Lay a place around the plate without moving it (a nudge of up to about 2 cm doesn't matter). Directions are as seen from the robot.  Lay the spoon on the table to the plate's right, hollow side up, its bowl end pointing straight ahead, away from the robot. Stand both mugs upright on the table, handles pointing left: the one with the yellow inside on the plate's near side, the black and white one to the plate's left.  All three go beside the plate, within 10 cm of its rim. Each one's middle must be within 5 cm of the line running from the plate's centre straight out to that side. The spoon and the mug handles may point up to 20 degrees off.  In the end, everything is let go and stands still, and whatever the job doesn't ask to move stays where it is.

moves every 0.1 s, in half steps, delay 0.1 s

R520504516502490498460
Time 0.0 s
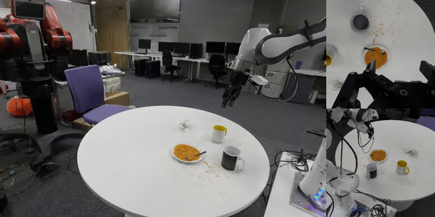C523 R576582438478597495436481425088e690492379

R540508535501480496460
R559524549502470491461
R569536559502464489471
R567542556502464489480
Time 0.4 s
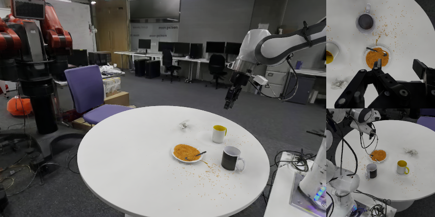C523 R581584442480598494443483420061e690492380

R559558549504462489490
R554570542504462489500
R546574537504462491500
R538582537507462493500
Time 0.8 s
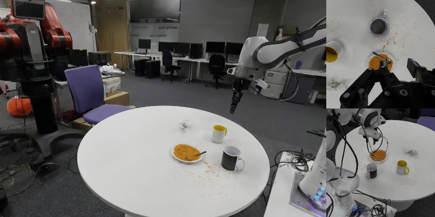C523 R589592449486599492458486410046e688491383

R532588534509462492500
R527588531509462494500
R520592527509462494500
R517594525509460494500
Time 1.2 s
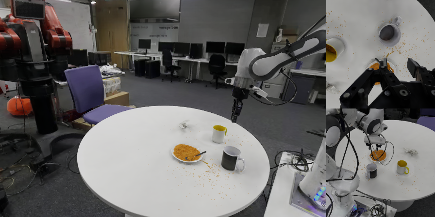C523 R594605452492599492475490404046e683490388

R513592522509462494500
R510594518509460494500
R505592515509462494500
R503584514507466496500
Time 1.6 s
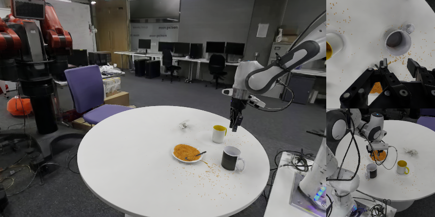C523 R596619454496600495493494400046e676490393

R503566514505472497500
R501554514506476499500
R501544514506480499500
R500536512506482501500
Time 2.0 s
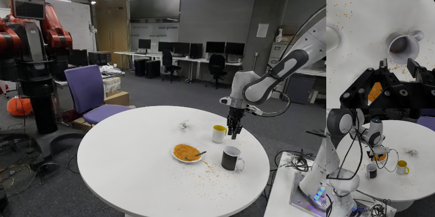C523 R597629455499600496506496400046e668490398

R500532510506484501500
R500526508506486501500
R502522508504488501500
R502520508504488501500
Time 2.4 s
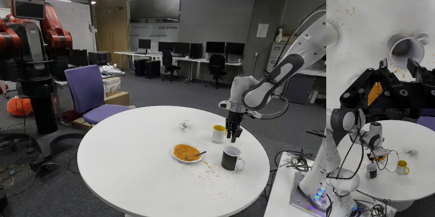C523 R597634455500600498513498401046e664491401

R502520508504490501500
R500518508504490501500
R500512508504492499500
R500508508504494501500
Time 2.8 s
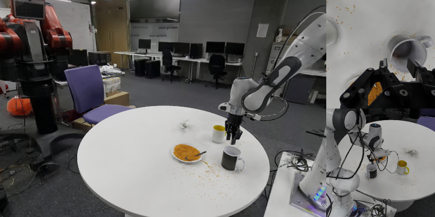C523 R597637455500600499517499401046e662491402

R500502510
R500500510
R500498508
R500498508
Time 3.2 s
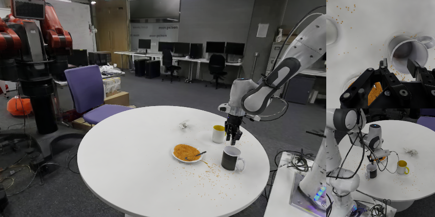C523 R597637455501600499518499402046e661491403

R501500506
hold
hold
hold
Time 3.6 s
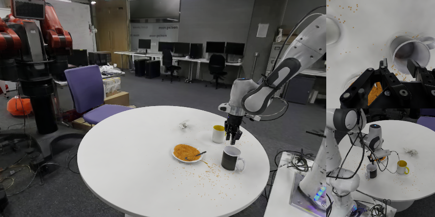C523 R597637456500600500519500402046e661491403

hold
hold
R500518500
R500534502
R500546502
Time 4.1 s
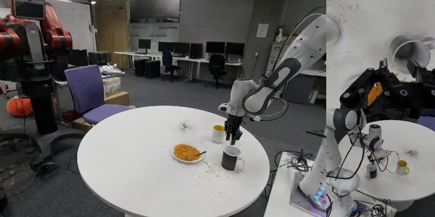C523 R597638456500600501519501402046e661492403

R498548502
R498544502
R496536501
R494530501
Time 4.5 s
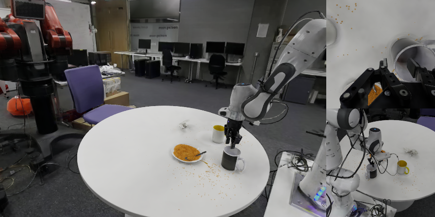C523 R598644456500600501520501402046e656493406

R492526502
R492524500
R490524500
R490520500
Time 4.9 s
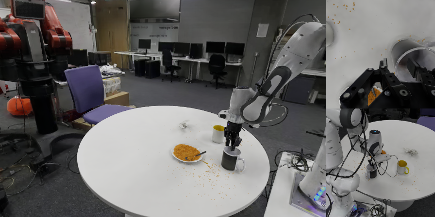C523 R598648456500600501520501402046e653494408

R490514500
R490510500
R488506500
R488504500
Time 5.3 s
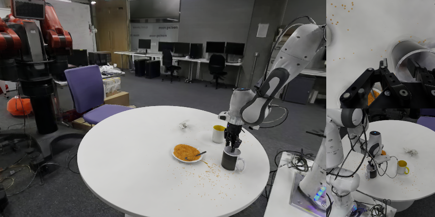C523 R599650456500600501520501402046e651495409

R488502500
R488502500
R488502500
R492502500
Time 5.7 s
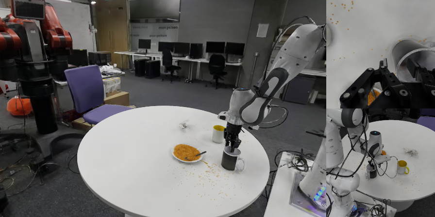C523 R598650456500600501519501402046e651495409

R496502499
hold
hold
R504498501
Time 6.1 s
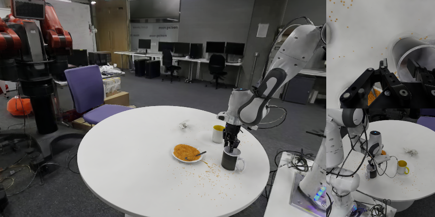C523 R597650456500600501519501402046e650495410

R504498501
R504498501
R504498499
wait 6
R500496500500500500460
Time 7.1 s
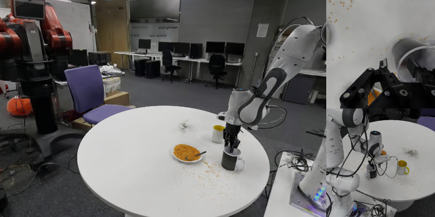C523 R597650456500600500519500402046e650495410

R500496500500500500460
R500496500500500500460
R500498500500500500466
R500498500500500500476
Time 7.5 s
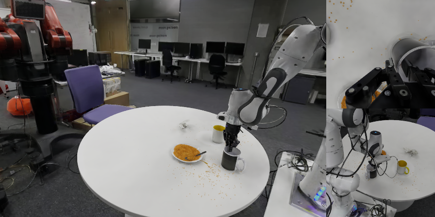C523 R597650456500600500519500402019e650495410

R500500500500500500486
R502500500500500500493
R502502502500500500494
R502502502500500500494
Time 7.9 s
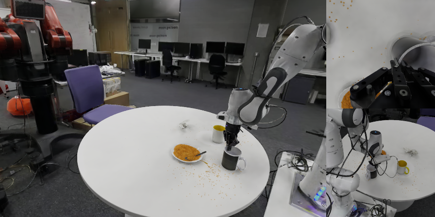C523 R597650456500600500519500402006e650495409

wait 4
R500490500
R500478500
R500448500
R500420500
R498424502
R496438503
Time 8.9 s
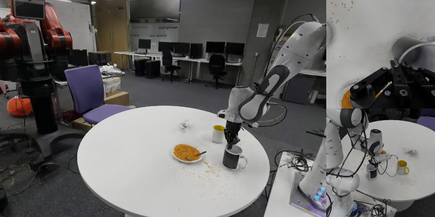C523 R597646456501600499520499402006e653494408

R498462502
R502480500
R504490499
R504490499
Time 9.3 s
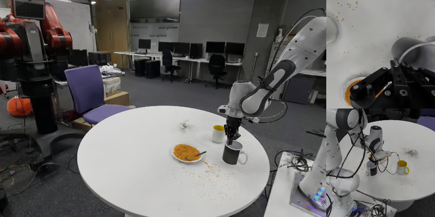C523 R597641457500600499521499402006e658492405

R502490498
R500490498
R497492496
R497496496
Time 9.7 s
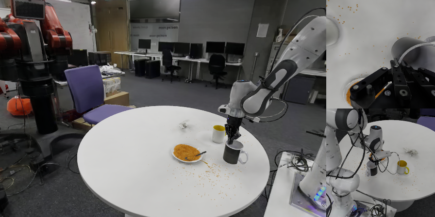C523 R598640457500600500519500402006e659492404

R497500496
hold
hold
hold
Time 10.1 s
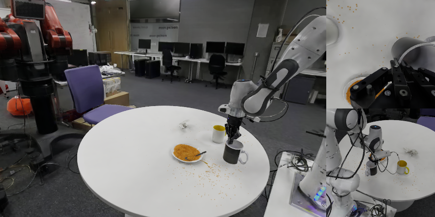C523 R597639456500600500519500402006e660492404

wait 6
R484494499500510500494
R467486499500520500494
R440482496500532500494
R419482494500540500494
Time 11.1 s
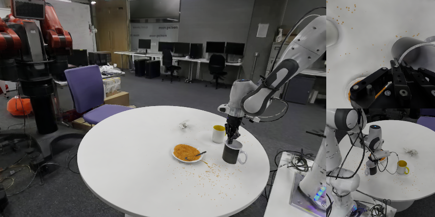C523 R596638456500600500513500401006e659492404

R404488491498546498494
R396496489498550498494
R391504488498552498494
R389508486498554498494
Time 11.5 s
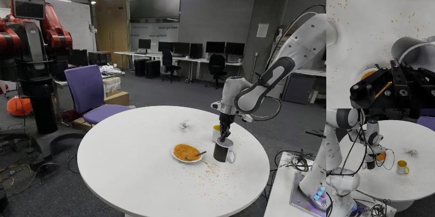C523 R584635455499600501491501400006e656493404

R389512484496554499494
R389512484496554499494
R388512482496554499494
R388510480496554499494
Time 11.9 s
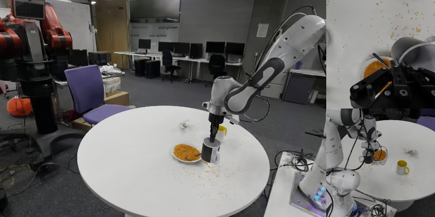C523 R570635452499600502465502407006e648495405

R415510485496540499494
R415510483496540499494
R412510481494542499494
R427510484494534499494
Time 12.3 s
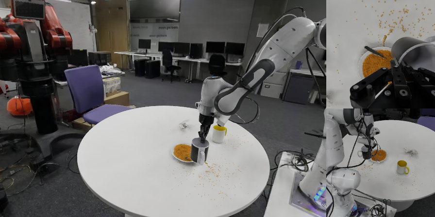C523 R558635450500600502445502417006e640498406

R418510480496536499494
R410510478496540499494
R425510481496534499494
R416510478496536499494
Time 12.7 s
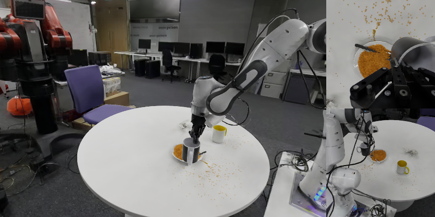C523 R547635448500600502431501428006e635501407

R412512477496540499494
R425512481496534499494
R418522480496538499494
R420530480496540499494
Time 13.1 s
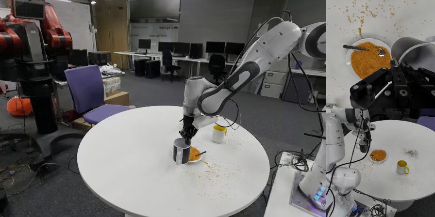C523 R537635445500600502419501441006e629505406

R431532484496534499494
R448544484496530499494
R465550487496526499494
R478552490496524499494
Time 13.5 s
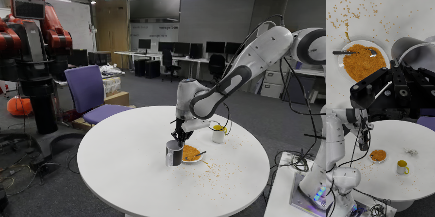C523 R529639443500600502411501455006e623509406

R482548491496520501494
R482538493496516503494
R481532496496510503494
R481530496498506502494
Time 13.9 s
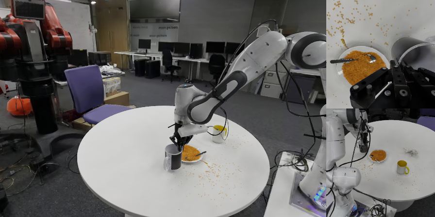C523 R529644442502600501407502463006e619512406

R481530496499504504494
R481530496499504504494
R483532495
R485528497
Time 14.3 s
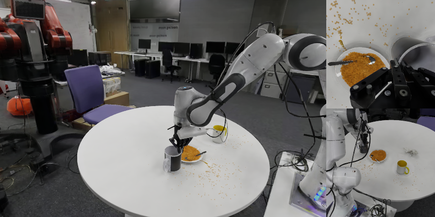C523 R529647442502600501407502464006e618513406

R485522497
R483516497
R483512495
R483510495
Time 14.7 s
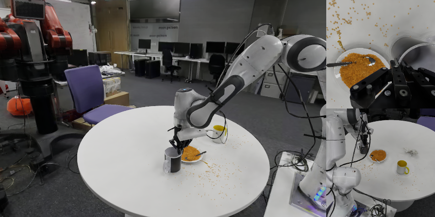C523 R529648442502600501406502465006e617514406

R487510497
R491510498
R496506499
hold
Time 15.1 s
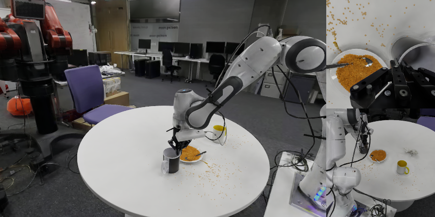C523 R527650441500600500406500466006e616515406

hold
hold
hold
R502500500500498500540
R502500500500498500540
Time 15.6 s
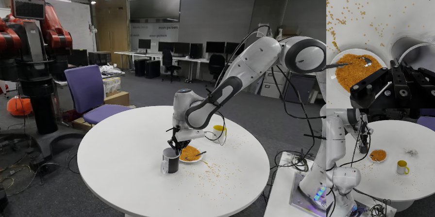C523 R526650442500600500406500466006e616515406

R502486500500498500539
R504472499498500498530
R506442499500496498521
R512416498500494498512
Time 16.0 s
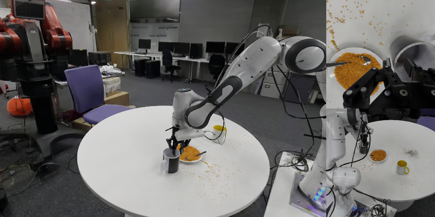C523 R525648442499600501406499466038e616515406

R529414504501478496500
R548422513503464493500
R568446523507454493500
R582468530509450492500
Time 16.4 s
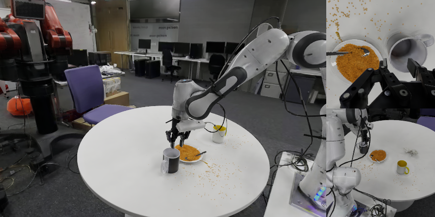C523 R524637443497600501411498455046e621510406

R591484534509448492500
R591490534507446494500
R589492535508444498492
R586492533508444500492
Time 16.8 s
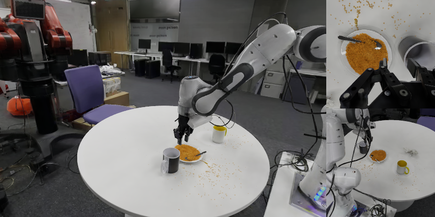C523 R533635448499600504425502434045e626506406

R584494530508444500494
R581494526508444500500
R581496524509444502500
R579498525509444502500
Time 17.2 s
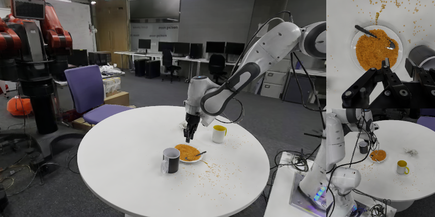C523 R542635455497600507446504416038e631503408

R581500524507444503500
R579502525507444503500
R576504523507444505500
R574506522507444505500
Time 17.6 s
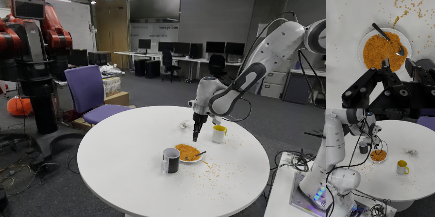C523 R551637460493599509471507405038e636501410

R573512520505444505500
R571514518505444505500
R566522515503444505500
R560526514504446507500
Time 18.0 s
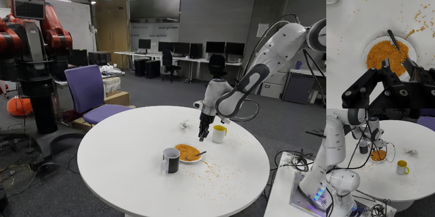C523 R560639466488599509498509400038e640500412

R544518505503460505500
R535522501503464505500
R526526499503466504500
R522530498501468504500
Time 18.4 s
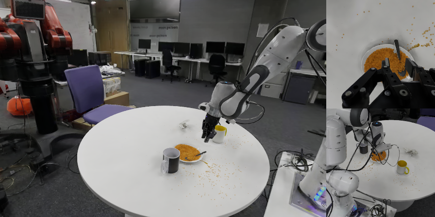C523 R566643468484598507520511403038e642500416

R520528498501476504500
R514526499501480504500
R511524496500482502500
R509522494500482502500
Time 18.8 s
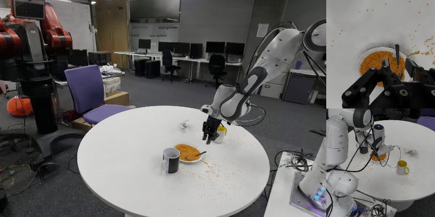C523 R568646469481598506531511406038e642501419

R507522494500482502500
R505522495501482504500
R505520497501486504500
R505514497500490502500
